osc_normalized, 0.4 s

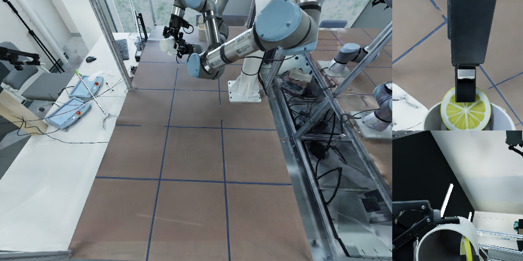R 555 2 383, 53 73 43, 25 34 -90, 11. L 581 38 420, 31 44 -84, -81 59 0, 81. Camera 378 1118 1024, 2 -56 -83, -100 -3 0

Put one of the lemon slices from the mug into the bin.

[0.002, 0.004, 0.006, 0.000, 0.000, 0.000, 0.63, 0.006, 0.005, -0.007, -0.039, 0.029, -0.001, -0.52]
